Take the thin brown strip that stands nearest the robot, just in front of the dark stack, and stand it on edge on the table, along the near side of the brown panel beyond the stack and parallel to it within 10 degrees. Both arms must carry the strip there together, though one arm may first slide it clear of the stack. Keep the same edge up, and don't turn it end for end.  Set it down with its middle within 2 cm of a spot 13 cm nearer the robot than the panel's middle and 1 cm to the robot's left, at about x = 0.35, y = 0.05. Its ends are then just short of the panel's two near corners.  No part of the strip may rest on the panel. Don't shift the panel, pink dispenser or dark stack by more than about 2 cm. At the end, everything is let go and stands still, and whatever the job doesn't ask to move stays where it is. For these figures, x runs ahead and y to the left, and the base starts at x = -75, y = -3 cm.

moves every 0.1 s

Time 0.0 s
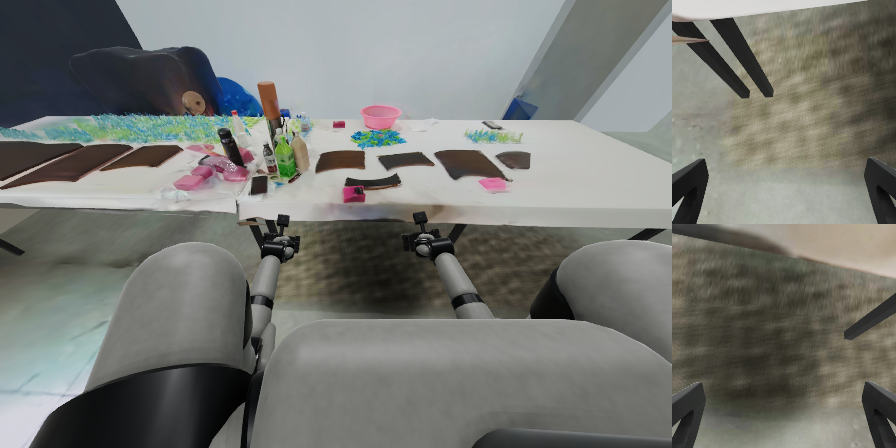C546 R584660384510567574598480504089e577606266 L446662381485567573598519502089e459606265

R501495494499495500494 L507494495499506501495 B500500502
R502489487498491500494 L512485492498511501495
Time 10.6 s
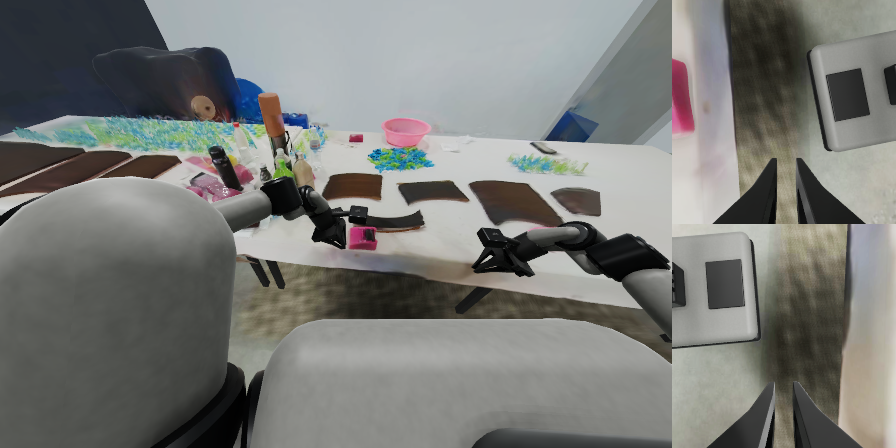C546 R593618320450587504507500600010e618576226 L507613335545589491482500402011e422554278

B519495504
B519495503
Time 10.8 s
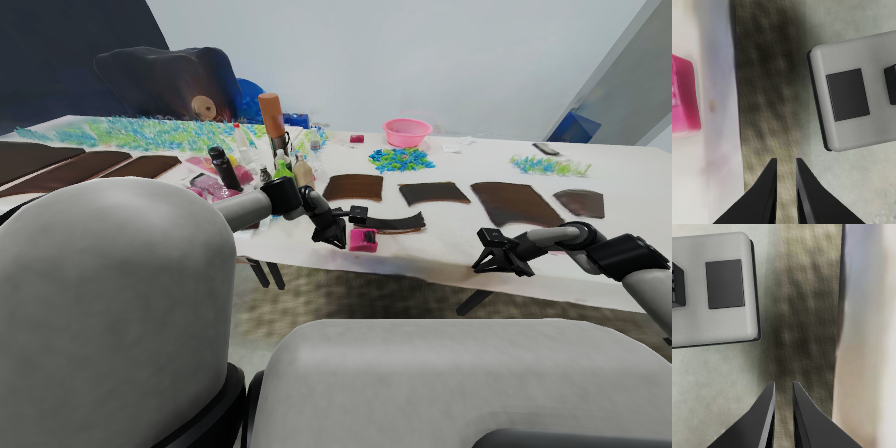C546 R593618320450587504507500600010e618576226 L507613335545589491482500402011e422554278

B519495503
B518495503
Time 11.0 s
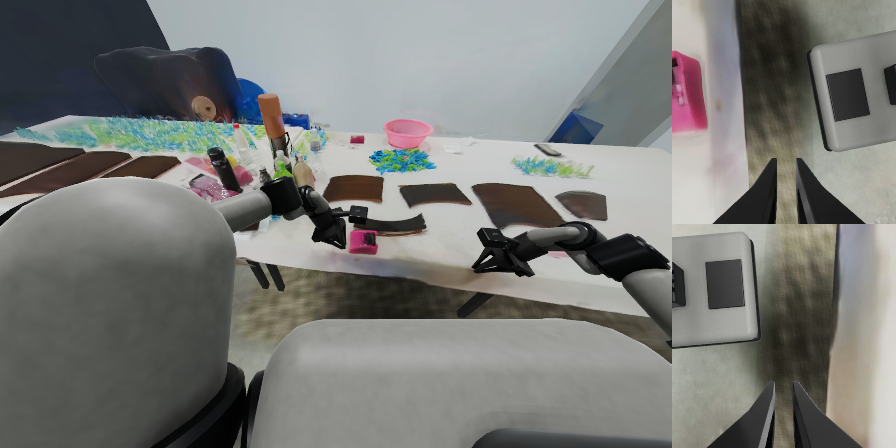C546 R593618320450587504507500600010e618576226 L507613335545589491482500402011e422554278

B518495503
B518496504
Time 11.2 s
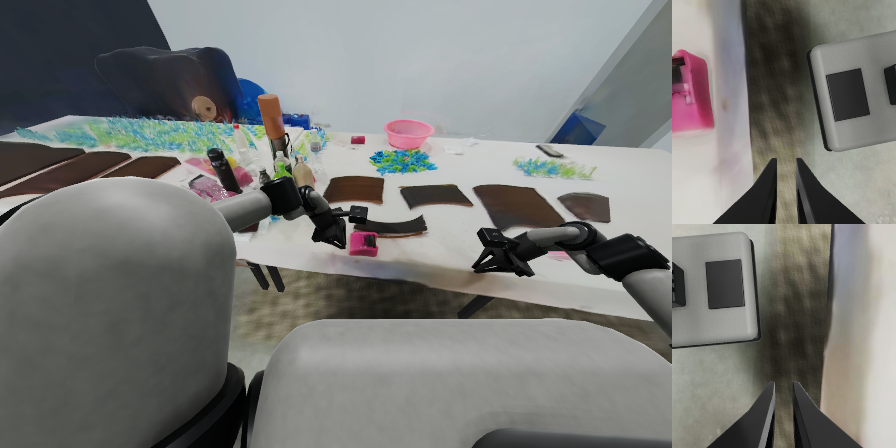C546 R593618320450587504507500600010e617576227 L507613335545589491482500402011e422554278

B518496504
B518496503
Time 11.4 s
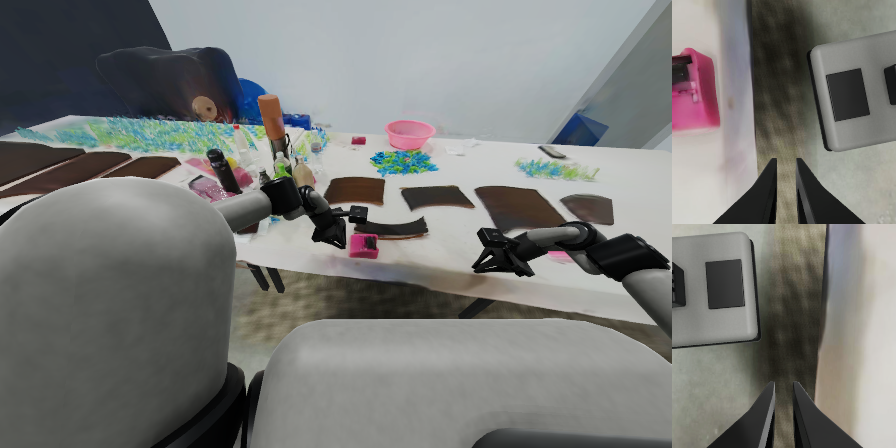C546 R593618320450587504507500600010e618576226 L507613335545589491482500402011e422554278

B519495503
B519495503
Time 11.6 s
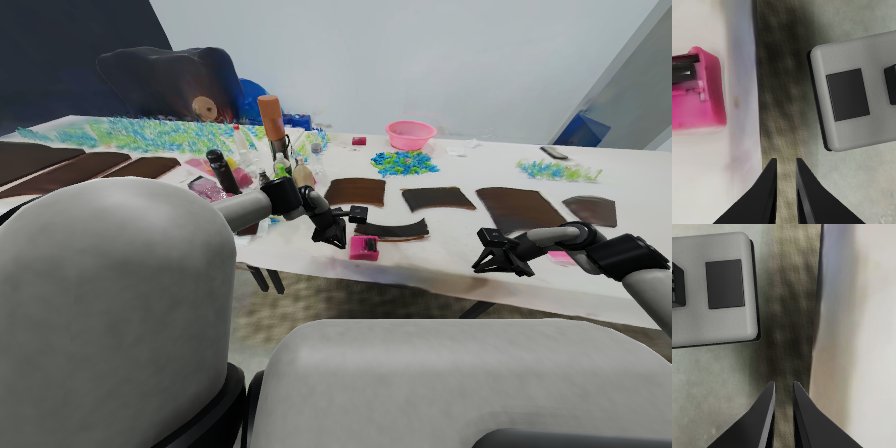C546 R593618320450587504507500600010e618576226 L507613335545589491482500402011e422554278

B519495503
B518495504
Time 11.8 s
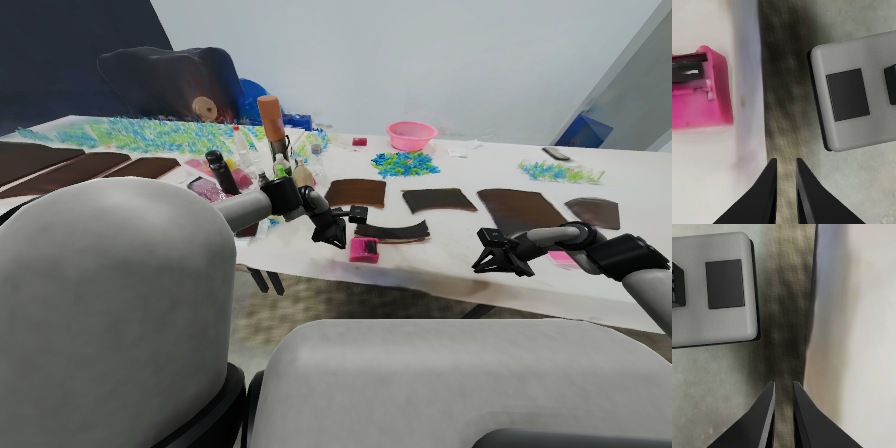C546 R593618320450587504507500600010e618576226 L507613335545589491482500402011e422554278

B518495504
B518496503
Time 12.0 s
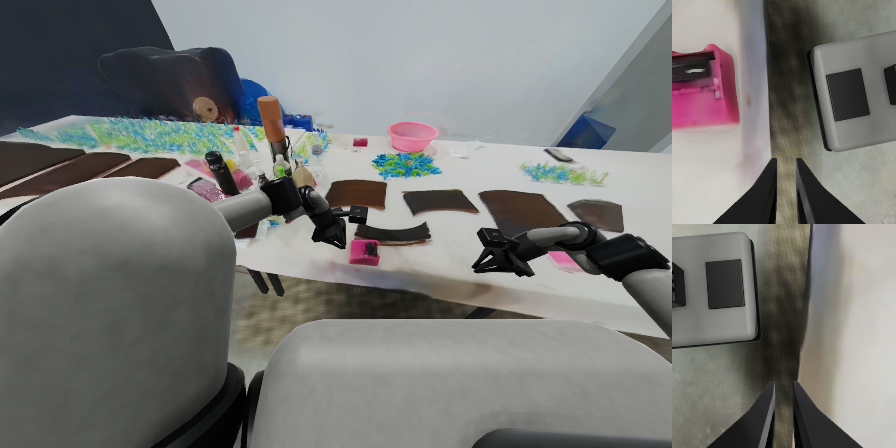C546 R593618320450587504507500600010e617576226 L507613335545589491482500402011e422554278

B518496503
B519496503
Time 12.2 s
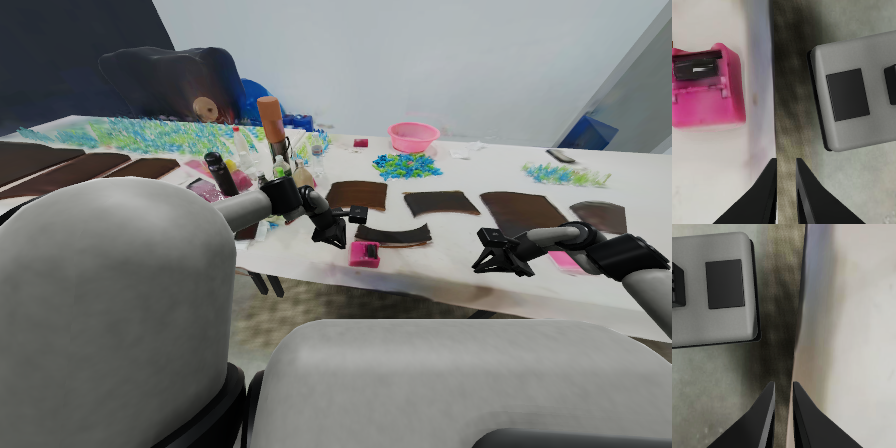C546 R593618320450587504507500600010e618576227 L507613335545589491482500402011e422554278

B519495503
B519495504
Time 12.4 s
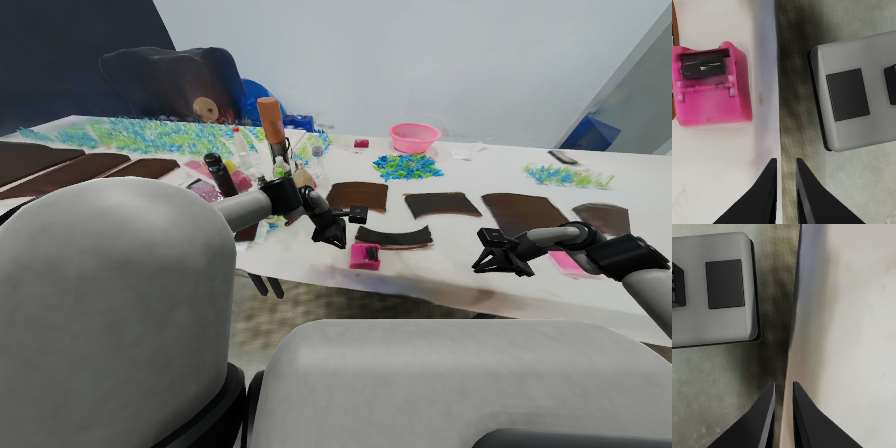C546 R593618320450587504507500600010e618576226 L507613335545589491482500402011e422554278

B518495504
B518495504
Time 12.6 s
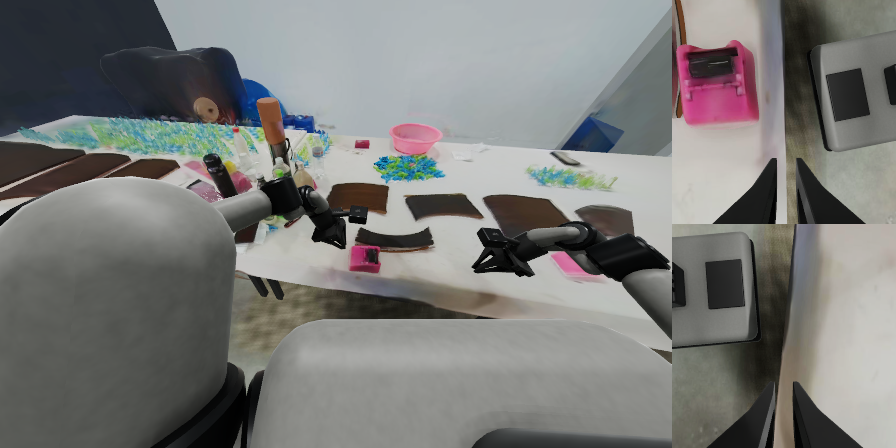C546 R593618320450587504507500600010e618576226 L507613335545589491482500402011e422554278

B518495503
B518495503
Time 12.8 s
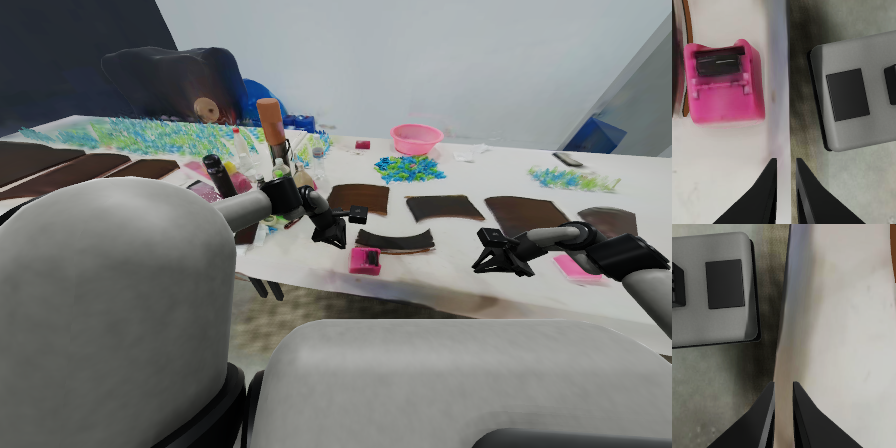C546 R593618320450587504507500600010e618576227 L507613335545589491482500402011e422554278

B518496503
B519496503
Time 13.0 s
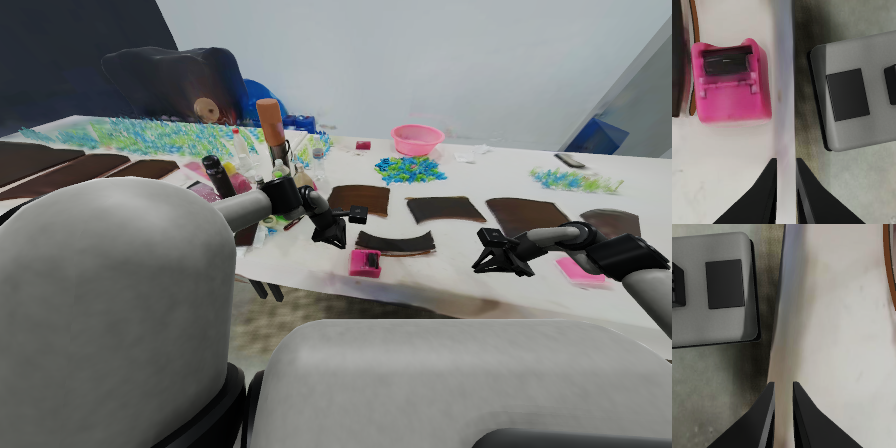C546 R593618320450587504507500600010e618576227 L507613335545589491482500402011e422554278

B519496504
B519495504
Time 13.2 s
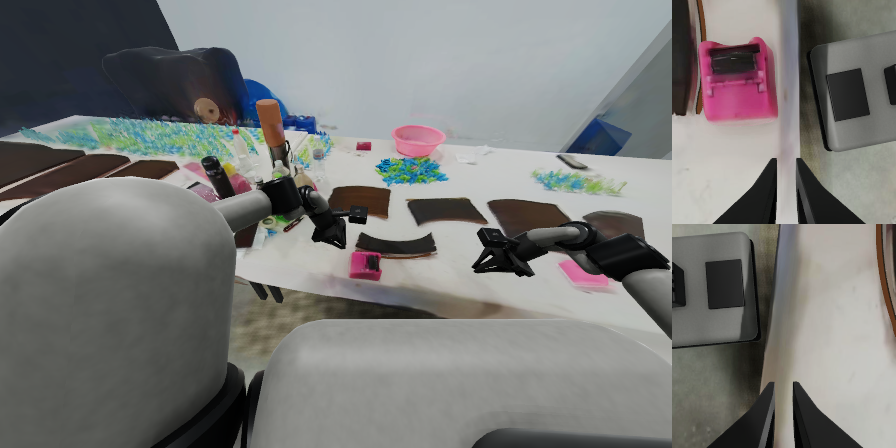C546 R593618320450587504507500600010e618576226 L507613335545589491482500402011e422554278

B519495503
B518495503
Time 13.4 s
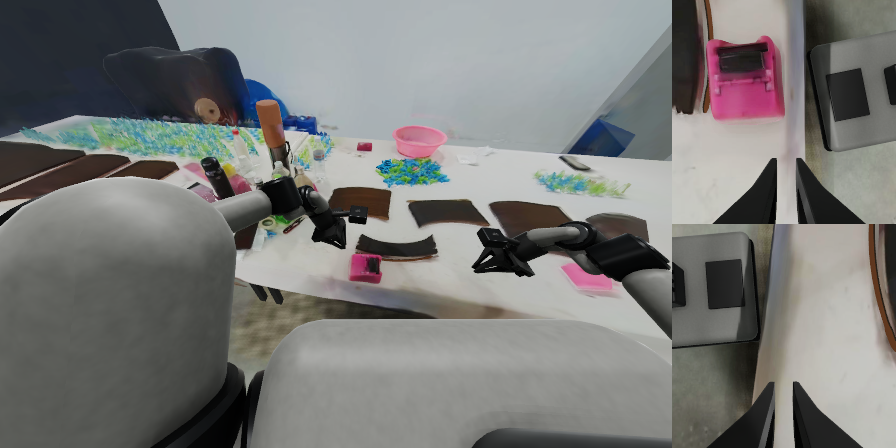C546 R593618320450587504507500600010e618576226 L507613335545589491482500402011e422554278

B518495504
B518495504
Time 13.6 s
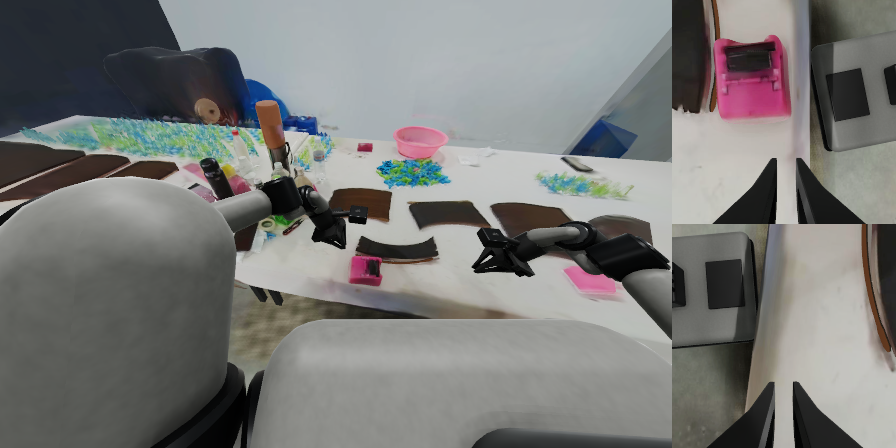C546 R593618320450587504507500600010e618576226 L507613335545589491482500402011e422554278

B518495503
B518496503
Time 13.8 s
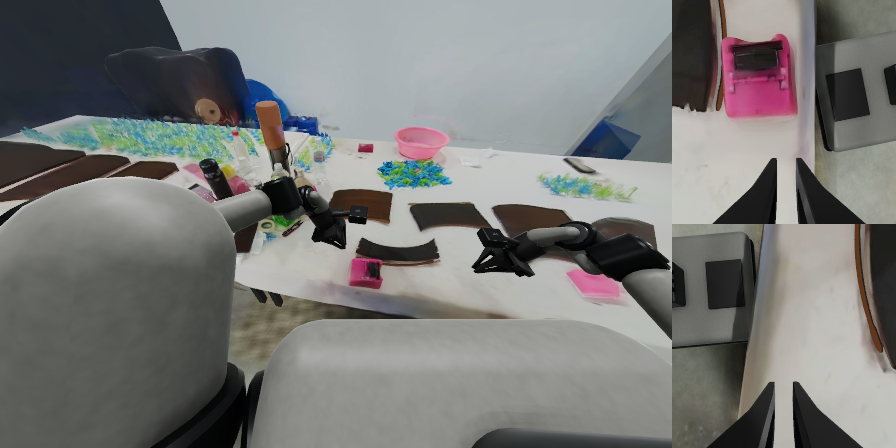C546 R593618320450587504507500600010e617576226 L507613335545589491482500402011e422554278

B519496503
B519496504
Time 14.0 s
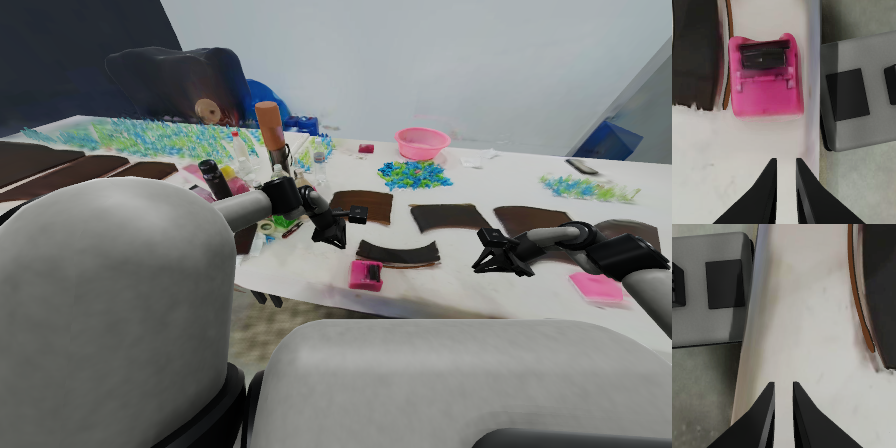C546 R593618320450587504507500600010e618576227 L507613335545589491482500402011e422554278

B519495504
B519495503
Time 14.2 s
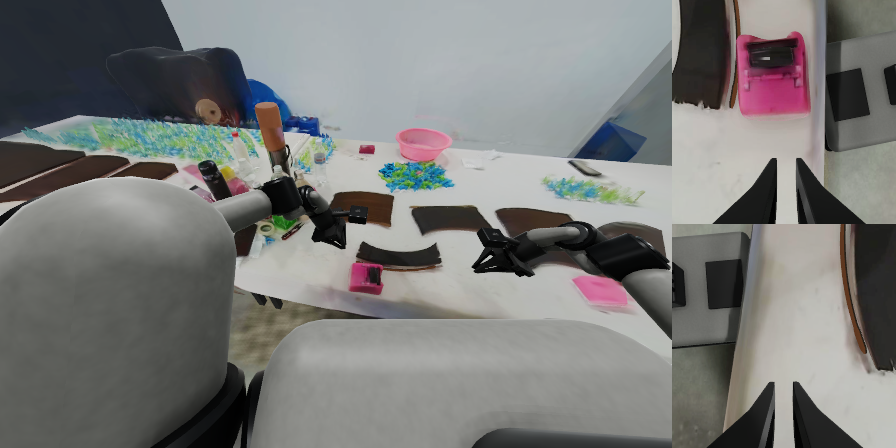C546 R593618320450587504507500600010e618576226 L507613335545589491482500402011e422554278

B518495503
B518495503
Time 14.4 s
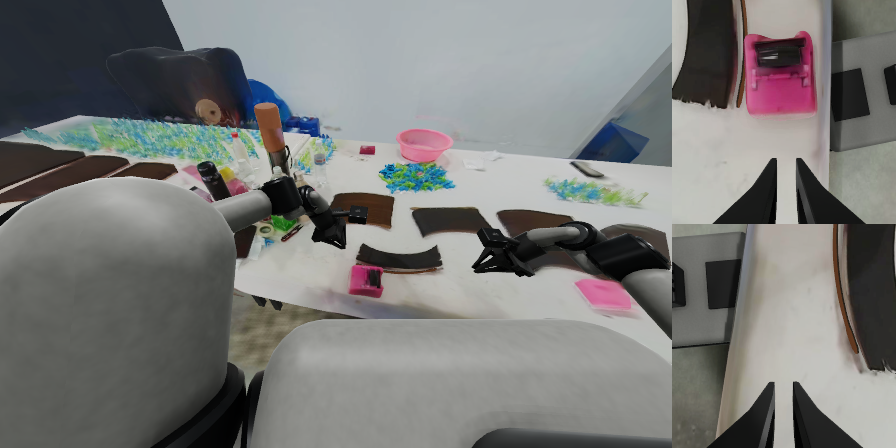C546 R593618320450587504507500600010e618576226 L507613335545589491482500402011e422554278

B518496504
B518496504
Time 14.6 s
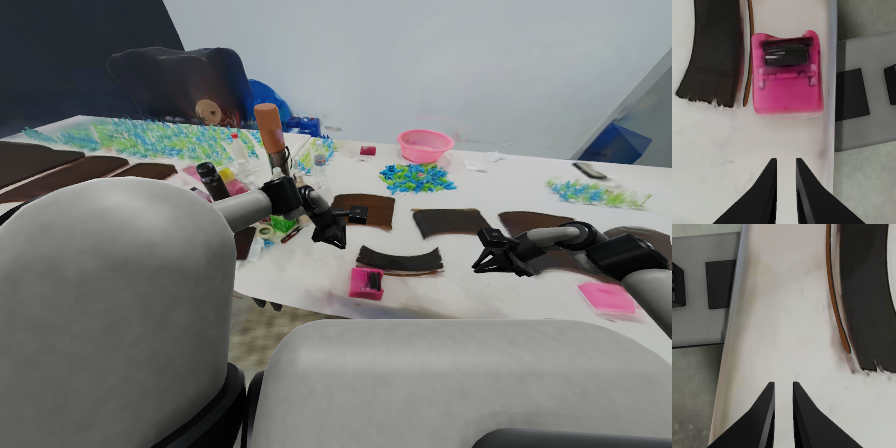C546 R593618320450587504507500600010e618576226 L507613335545589491482500402011e422554278

B518496504
B518495504
